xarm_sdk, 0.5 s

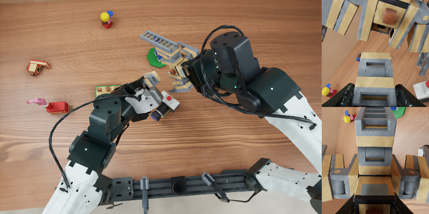R 286 -34 285, 53 51 -68, -57 -38 -73, 31. L 266 81 242, 76 -54 -36, -64 -54 -55, 31. Camera -4 50 883, 31 -1 -95, -7 -100 -1
right.set_servo_cartesian([285.9, -34.3, 285.4, -133.0, 5.5, -50.9])
right.set_gripper_position(278)
left.set_servo_cartesian([266.4, 80.8, 241.6, -123.1, -49.2, -99.1])
left.set_gripper_position(278)

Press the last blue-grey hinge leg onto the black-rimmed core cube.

right.set_gripper_position(138)
left.set_servo_cartesian([253.5, 67.6, 261.3, -111.6, -40.9, -110.2])
left.set_gripper_position(143)
